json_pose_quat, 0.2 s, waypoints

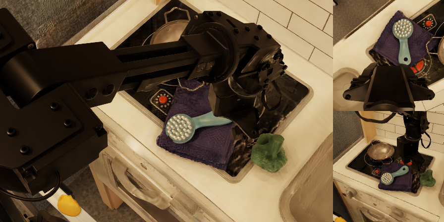R 276 -49 79, 2 0 -100, 59 81 2, 40. Camera 16 -158 612, 35 30 -89, 65 -76 0
{"arm": {"position": [0.276, -0.049, 0.079], "rotation": [0.012, 0.309, 0.951, 0.004], "gripper": 0.040}}

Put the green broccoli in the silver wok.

{"arm": {"position": [0.284, -0.072, 0.084], "rotation": [0.005, 0.330, 0.944, 0.004], "gripper": 0.039}}
